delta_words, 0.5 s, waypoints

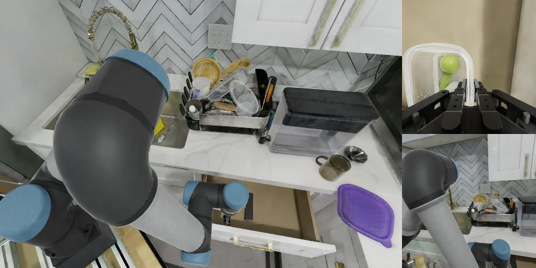R 107 815 250, 2 99 15, -15 15 -98, 11. Camera 678, 0 77 63, 100 0 0

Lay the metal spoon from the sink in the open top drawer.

R up 10 near 1 tipaway 0 open 13
